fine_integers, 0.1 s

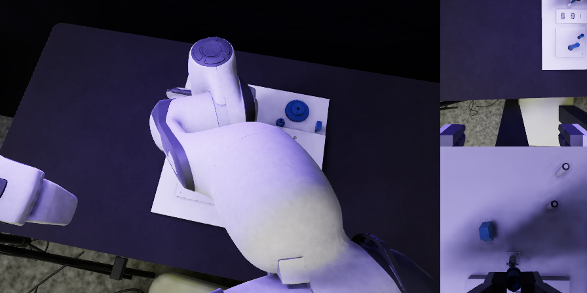R 628 38 55, 0 0 -100, 4 -100 0, 11. L 326 253 314, -1 -1 -100, 1 -100 1, 78. Camera 305 -50 807, 33 7 -94, 22 -98 0
62779,3826,5456,-31398,-672,15,1124,32563,25296,31354,31302,106,-207,7779

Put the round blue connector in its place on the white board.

62964,3840,6136,-31397,-290,-5,0,32565,25297,31356,31302,107,-205,7800
